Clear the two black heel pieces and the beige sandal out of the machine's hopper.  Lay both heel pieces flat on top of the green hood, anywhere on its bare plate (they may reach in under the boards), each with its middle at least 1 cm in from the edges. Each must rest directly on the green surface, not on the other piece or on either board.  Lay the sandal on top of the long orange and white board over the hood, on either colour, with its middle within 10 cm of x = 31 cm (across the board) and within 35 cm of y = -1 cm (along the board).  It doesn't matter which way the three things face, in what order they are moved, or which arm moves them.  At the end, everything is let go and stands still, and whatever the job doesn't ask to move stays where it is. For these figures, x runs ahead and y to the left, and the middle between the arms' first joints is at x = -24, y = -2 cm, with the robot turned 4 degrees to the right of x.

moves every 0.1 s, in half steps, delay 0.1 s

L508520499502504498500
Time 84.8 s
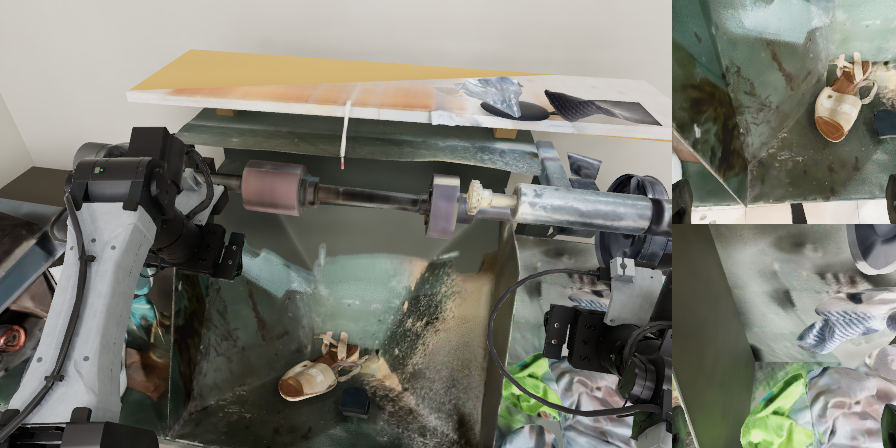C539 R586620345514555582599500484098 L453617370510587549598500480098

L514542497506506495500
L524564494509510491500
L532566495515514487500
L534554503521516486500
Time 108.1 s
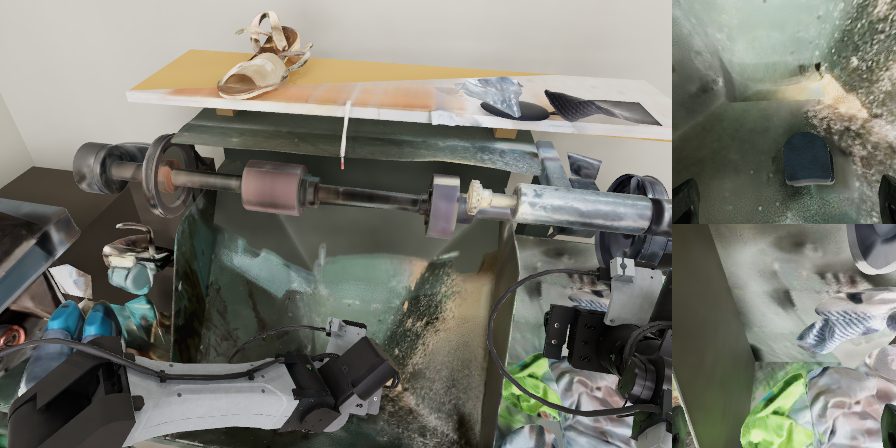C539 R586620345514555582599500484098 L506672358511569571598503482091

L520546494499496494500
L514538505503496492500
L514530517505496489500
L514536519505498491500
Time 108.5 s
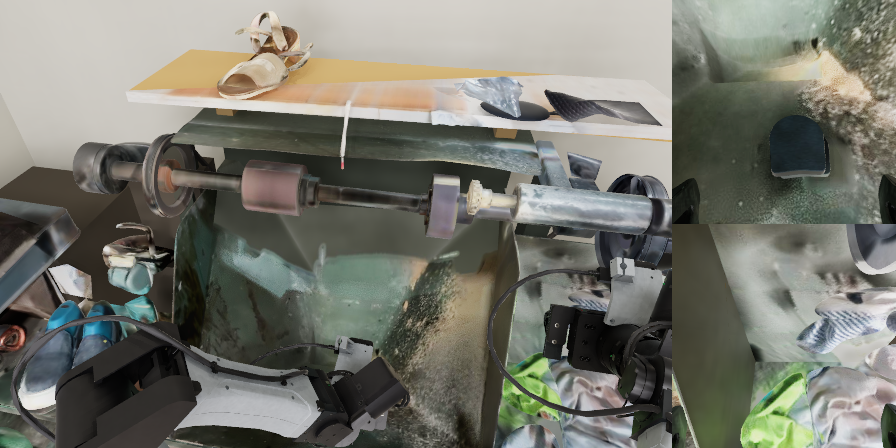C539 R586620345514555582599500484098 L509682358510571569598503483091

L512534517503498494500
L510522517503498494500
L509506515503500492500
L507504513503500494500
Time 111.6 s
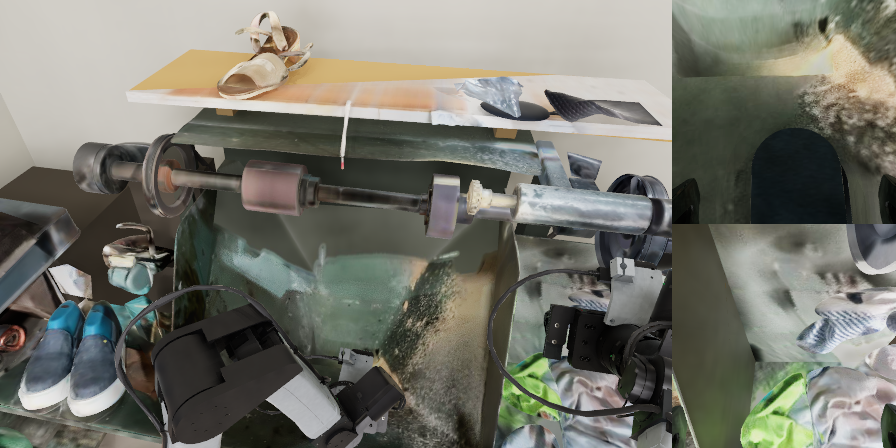C539 R586620345514555582599500484098 L510700365509571569599503484091

L514514517
L513512515
L513512515
L511512513
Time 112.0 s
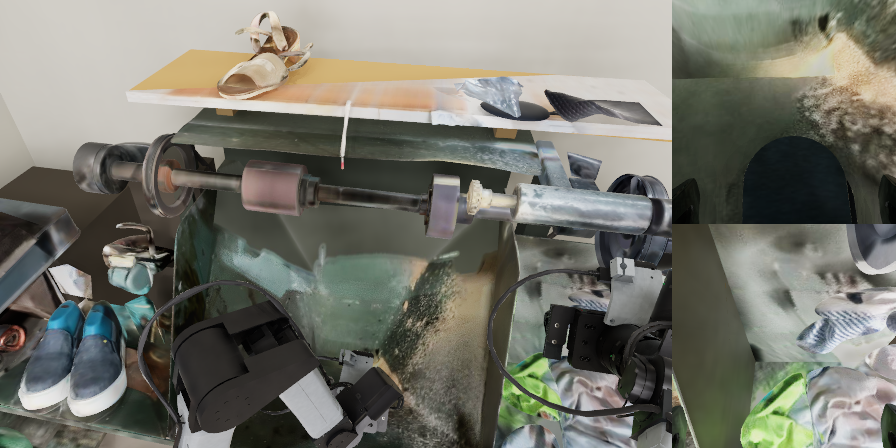C539 R586620345514555582599500484098 L510703367510571570599502484091

L513512515
L513508515
L513504513
L515498513
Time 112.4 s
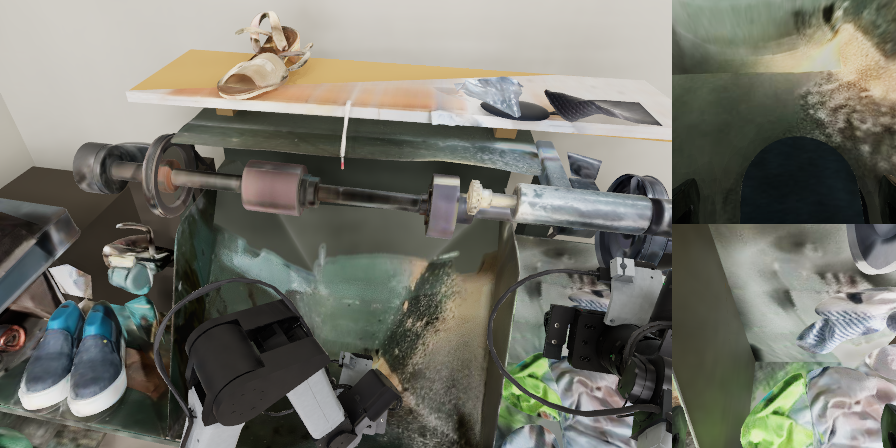C539 R586620345514555582599500484098 L510706368510571569599503484091

L515494511
L515494509
L513494509
L513496509
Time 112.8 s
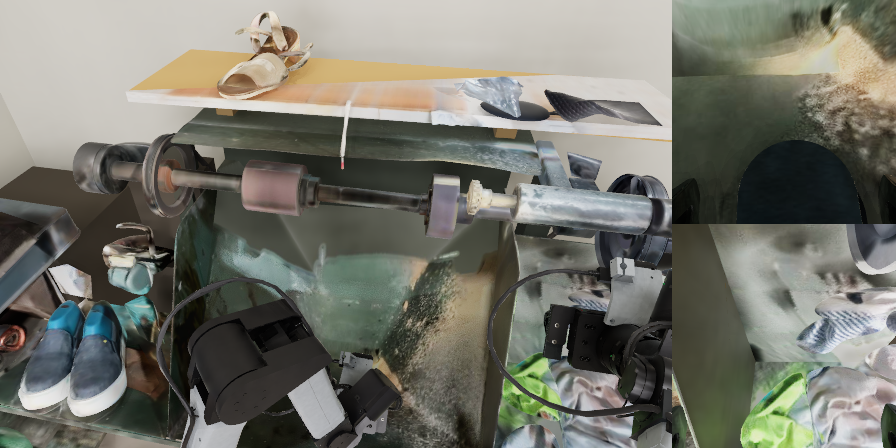C539 R586620345514555582599500484098 L511705368511571570599502483091

L511496507
L511496507
L511496507
L511496507
L511496507
L511496507
L511496507
L509498505
L504500504
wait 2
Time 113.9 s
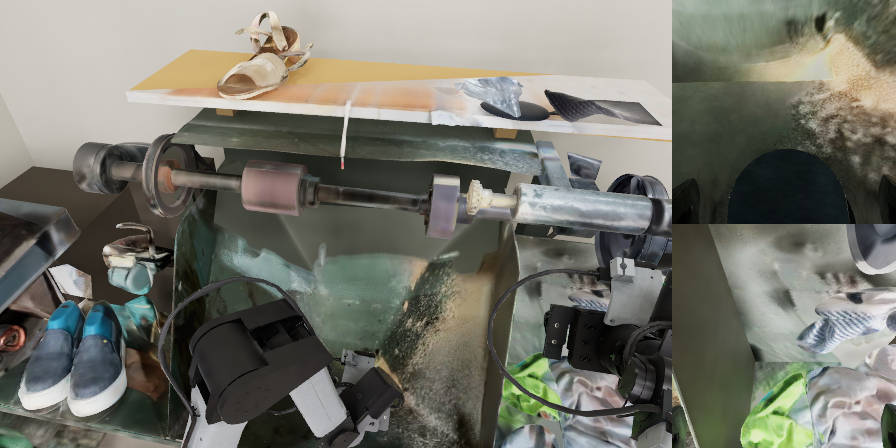C539 R586620345514555582599500484098 L512705369511570570599501483091

hold
L502502502500498500494
L502504500500498500494
L500504500500500500488
L498502498500500500488
L498500498500498500488
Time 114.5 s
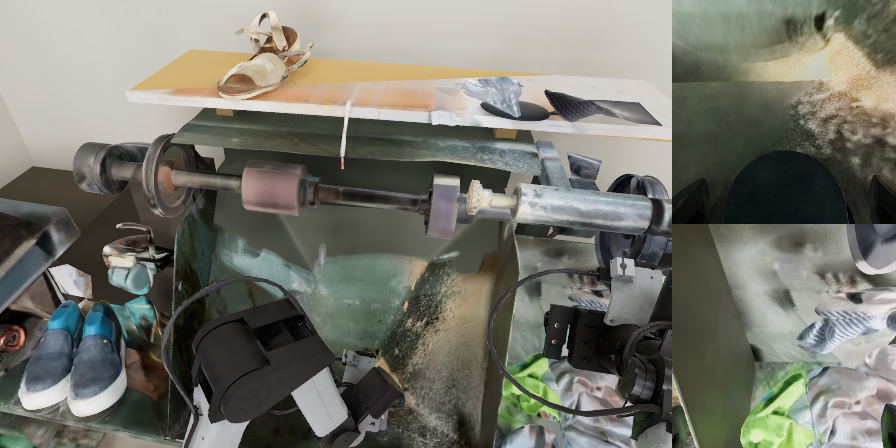C539 R586620345514555582599500484098 L512705369511570570599501483076

L498502498500498500488
L498502498500500500488
L498502498500500500488
L498502498500498500488
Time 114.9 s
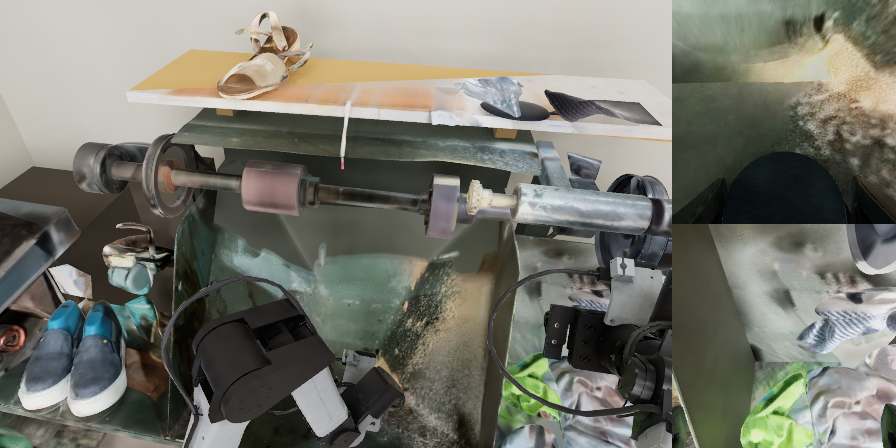C539 R586620345514555582599500484098 L512705369511570570599501483058

L498502498500498500488
L498502498500500500488
L498502498500500500494
L498502496500500500494
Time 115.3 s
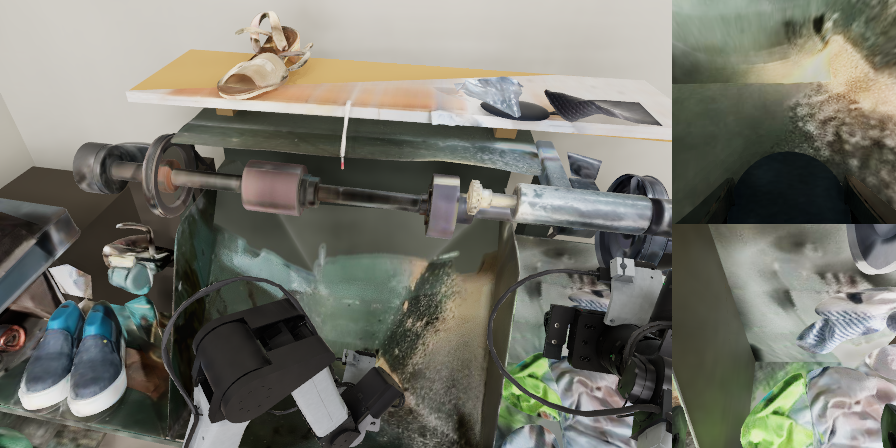C539 R586620345514555582599500484098 L512705369511570570599501483054

L496480498500498500494
L496458502500498502504
L494422503
L495392507502500500500
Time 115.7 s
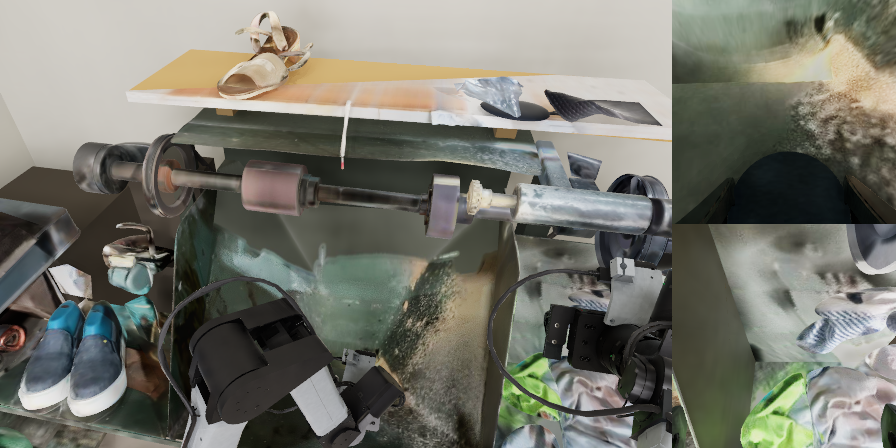C539 R586620345514555582599500484098 L512702369511571570599502484054

L488368505506500497500
L476366500508502501500
L465368491509502505500
L461368490509502507500
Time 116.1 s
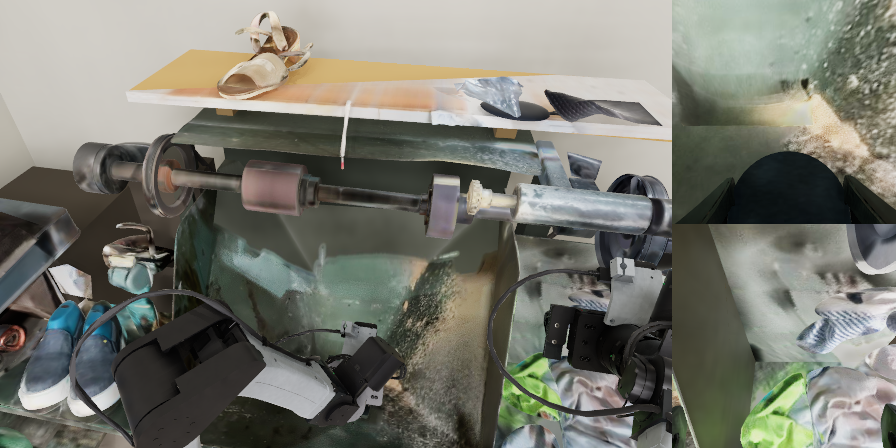C539 R586620345514555582599500484098 L512680371515566574598497483054

L459366490509502507500
L457362492511500507500
L453362492511500509500
L453362492513500509500
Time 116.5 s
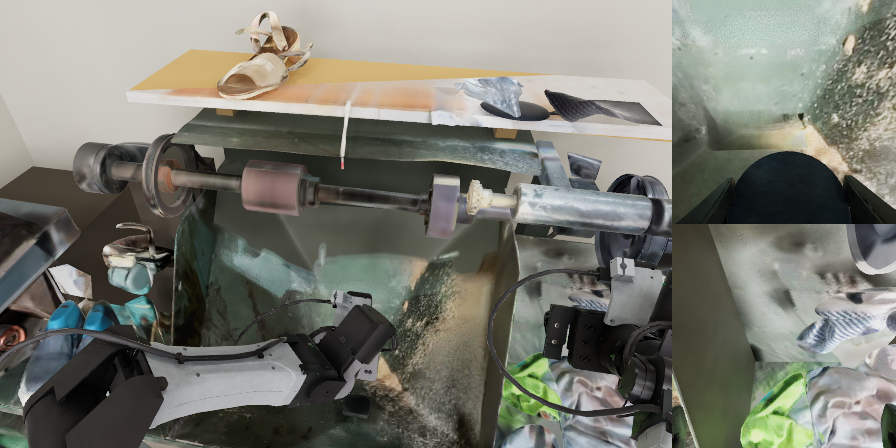C539 R586620345514555582599500484098 L509658371518561578598496481054

L451362492513500509500
L451362492513500509500
L451362492513500507500
L451362494513500507500
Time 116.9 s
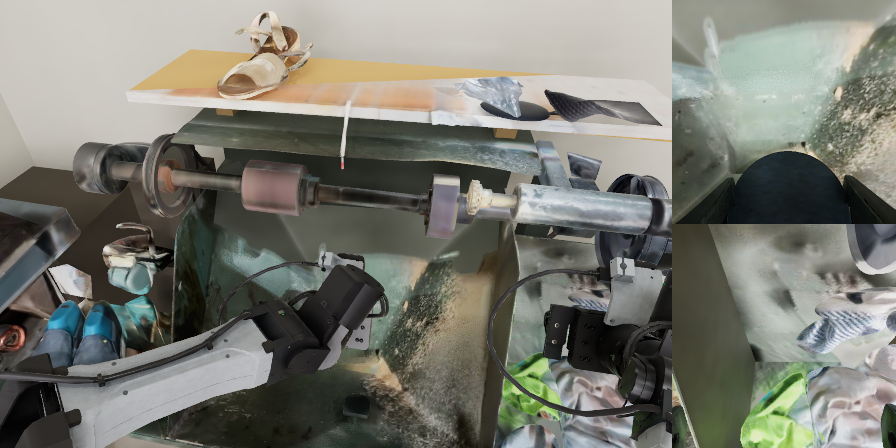C539 R586620345514555582599500484098 L505635371519555582598497479054

L449362495515500507500
L449362495515502507500
L451362494514502505500
L451362494514504503500
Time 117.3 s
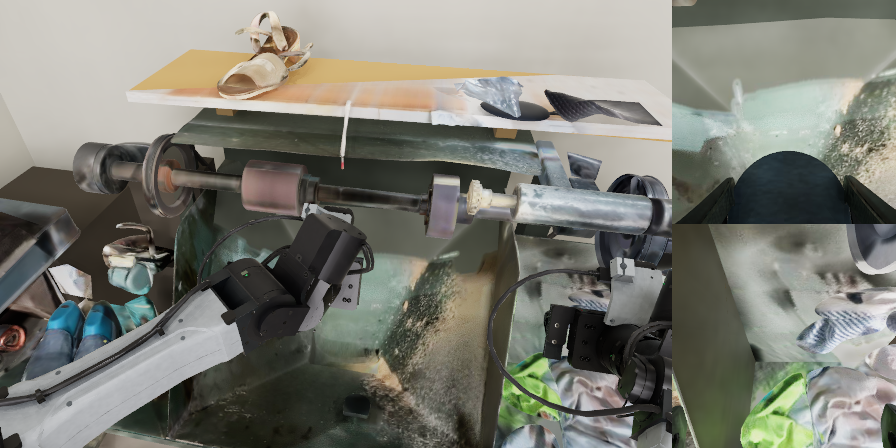C539 R586620345514555582599500484098 L499612373519547586598498479054

L455362494514504503500
L459368496514506503500
L464374499512508505500
L464380503512508505500
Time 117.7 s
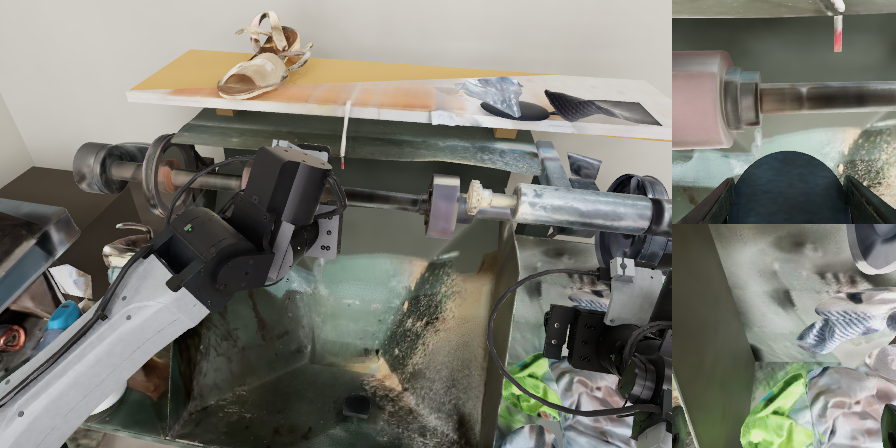C539 R586620345514555582599500484098 L493588374520538590598498479054

L466390523508508503500
L468400543506510503500
L480448562498510504500
L494492569490512505500
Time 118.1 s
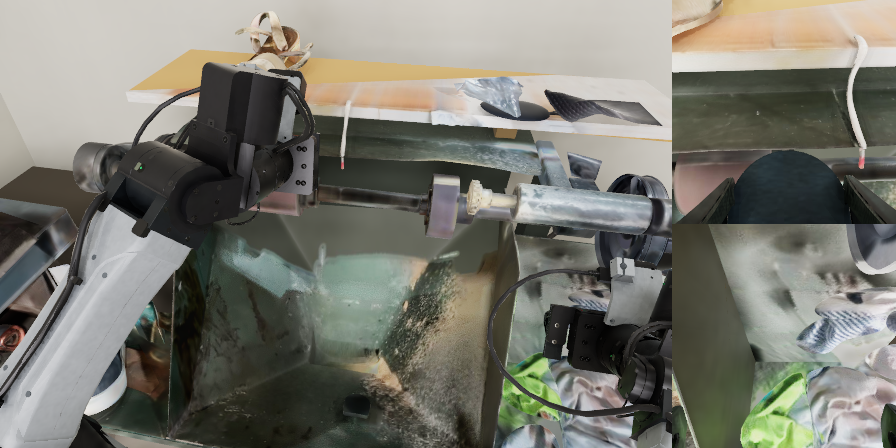C539 R586620345514555582599500484098 L485568383518531593598499482054

L508524566486514505500
L512520543490514503500
L513512533494512501500
L510500523496510498500
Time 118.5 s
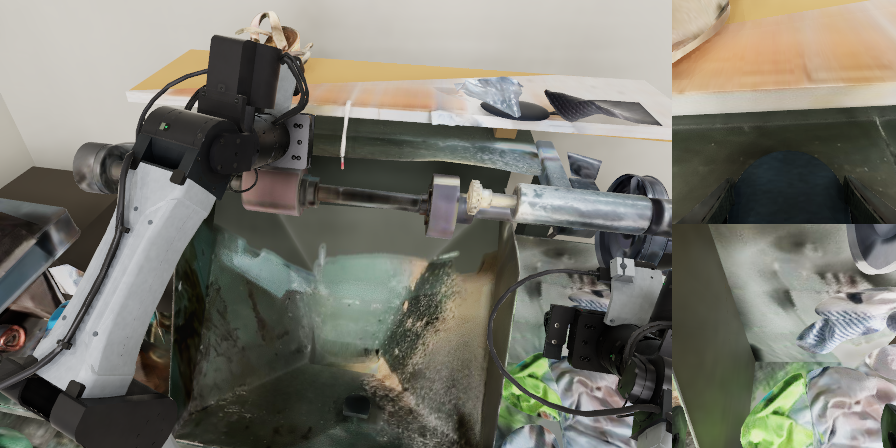C539 R586620345514555582599500484098 L485575394519540589598501479054

L508494525498506496500
L506498526498504498500
L508504517
L505502512498504498500
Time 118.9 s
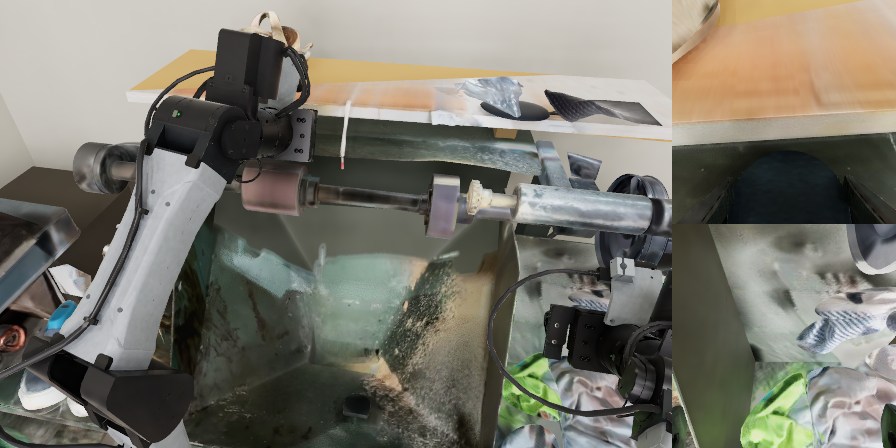C539 R586620345514555582599500484098 L486576400520543588598500478054

L505496508
L505492510500504498500
L505496512
L505498512498504498500
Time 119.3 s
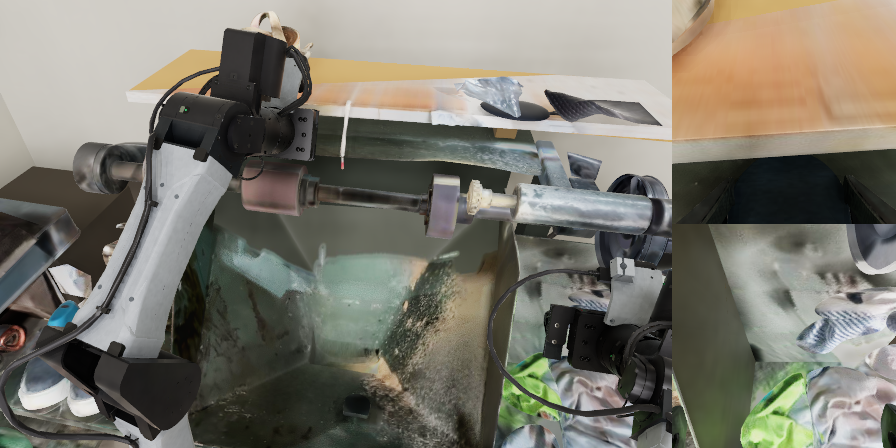C539 R586620345514555582599500484098 L486576403520544588597500477054

L505502510
L504500504
L504500500
L504500498
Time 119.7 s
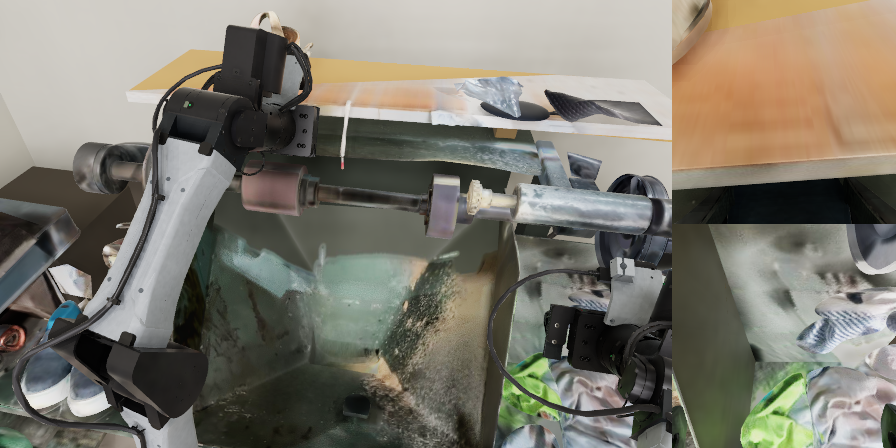C539 R586620345514555582599500484098 L486577404521544587597499477054

L504500498
L504500498
L504500498
L504500498
L504500498
L504500498
L504500498
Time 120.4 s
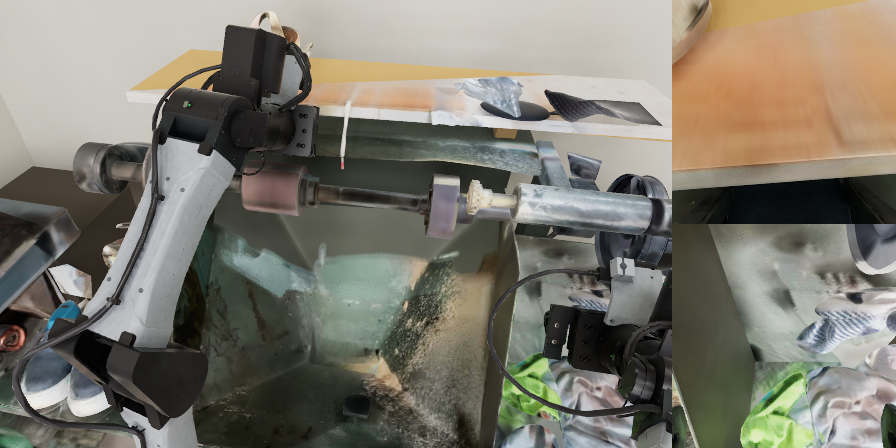C539 R586620345514555582599500484098 L486577404521544587597499477054

L504500498
L504500498
L504500498
L504500498498502500524
L504500498498502500524
L500500498500500500516
hold
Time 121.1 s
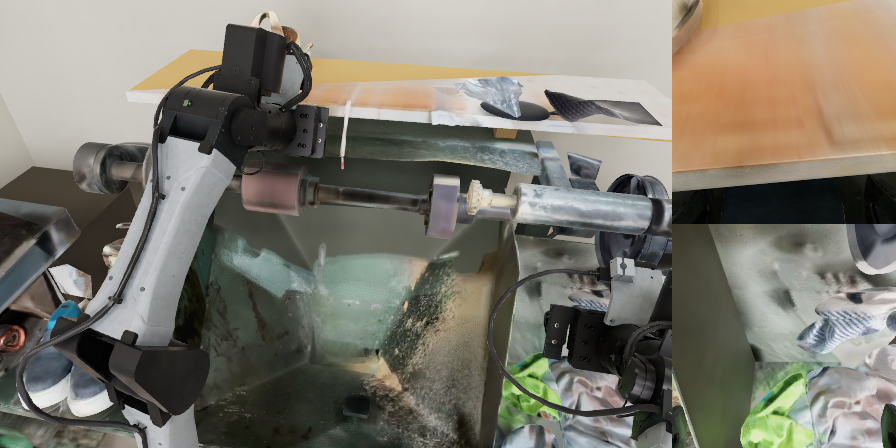C539 R586620345514555582599500484098 L487577404523545586597498475077

L496498498
L496498498
L490488479504498502500
L484480457508498501500
L481474427510498501500
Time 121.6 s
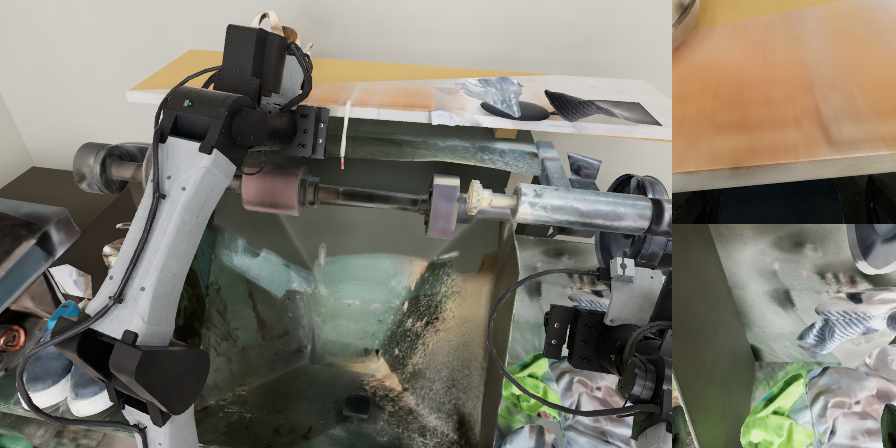C539 R586620345514555582599500484098 L487577403523545586597499475077

L479470406514496501500
L481466405514496501500
L486478413514494499500
L489494421512490499500
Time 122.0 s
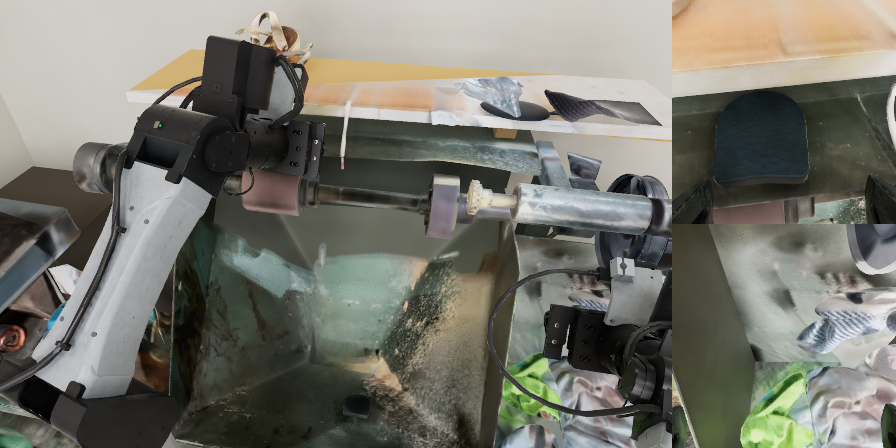C539 R586620345514555582599500484098 L486574388526541587596500471077

L495516422508488499500
L491506451508488497500
L489518469508484495500
L494536482504482496500
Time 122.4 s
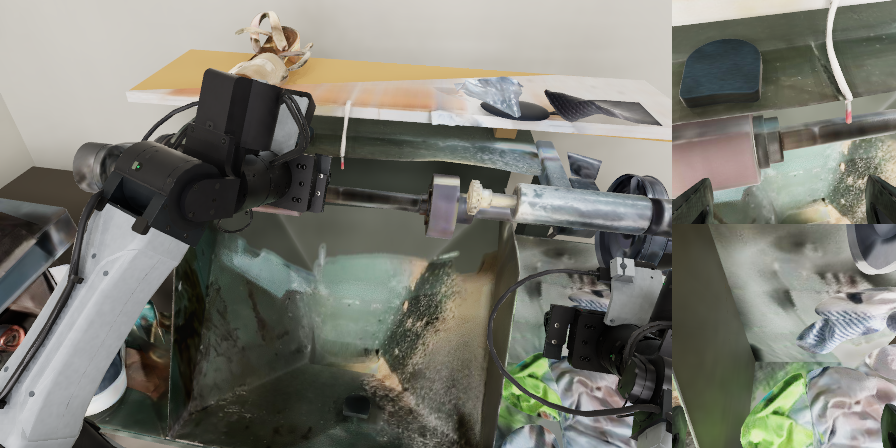C539 R586620345514555582599500484098 L488578377527542587595502470077

L504562478500484498500
L501538486502486496500
L497534490503484494500
L499536494505482493500
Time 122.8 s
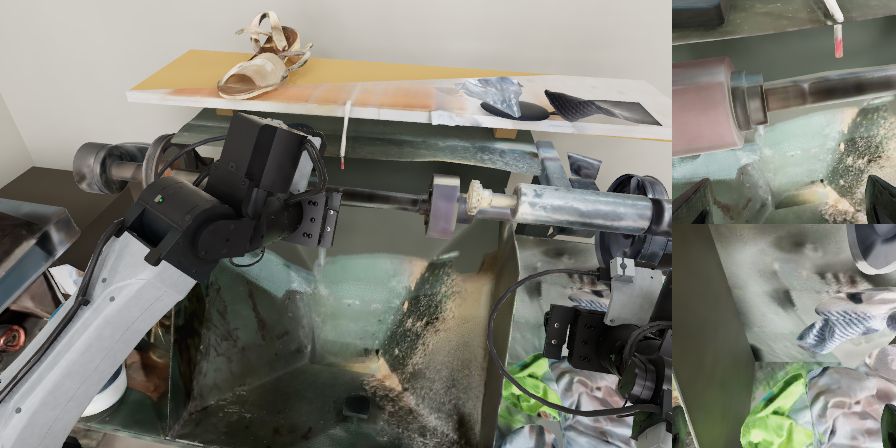C539 R586620345514555582599500484098 L491590373525548584595503470077

L503556490501482494500
L501542494502484496500
L500540496503484494500
L501542494503484494500
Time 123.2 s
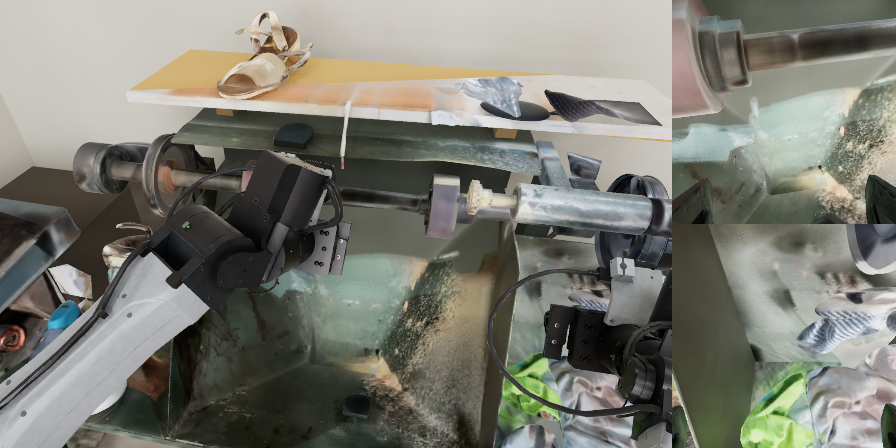C539 R586620345514555582599500484098 L494601371522552583596503472077

L505560489501486494500
L501542494503486494500
L500542496503484494500
L501542494503484494500
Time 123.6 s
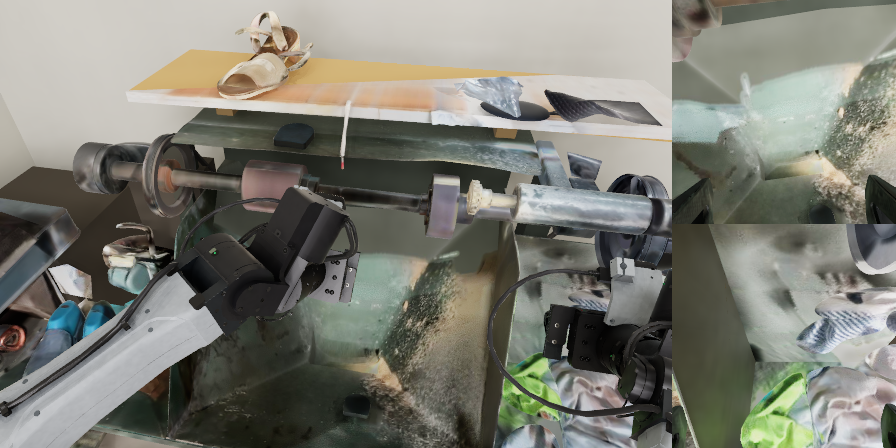C539 R586620345514555582599500484098 L497613368521556580596503473077

L505558489501484494500
L499544494504486496500
L499544494503486494500
L501546494505486493500
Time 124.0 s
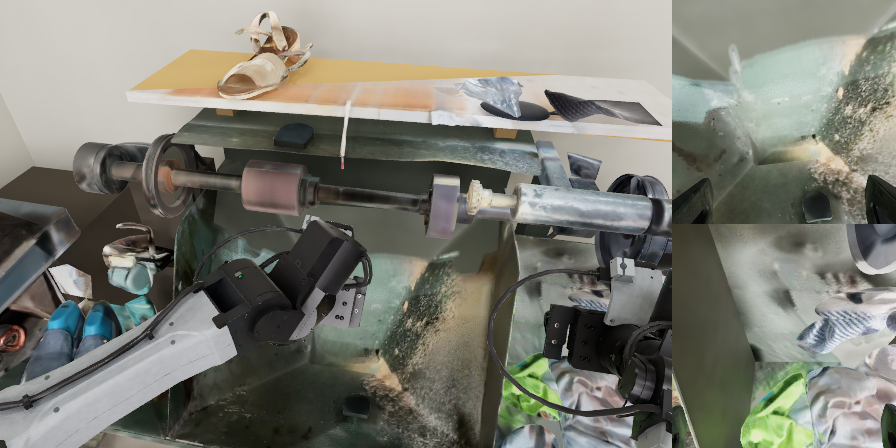C539 R586620345514555582599500484098 L500624366519560578597503474077

L505560489503486494500
L499544494504486496500
L500544496505484493505
L502548496505484493505
